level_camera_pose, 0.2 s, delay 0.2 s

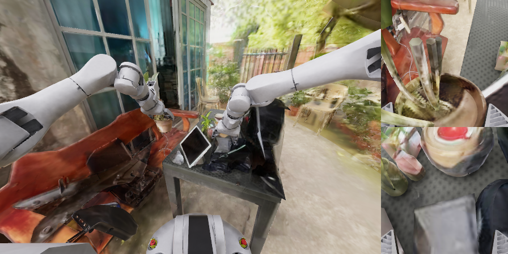R 174 413 656, 1 85 53, 95 17 -28, 111. L -157 296 701, 12 71 70, 99 0 -17, 107. Base. Camera 549, -1 45 89, 100 2 0
R543603414501585553595517472111 L461574425512571570599500483107 B500500500

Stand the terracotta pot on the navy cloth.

R544605414501585553594517471111 L461574425512571570599500483096
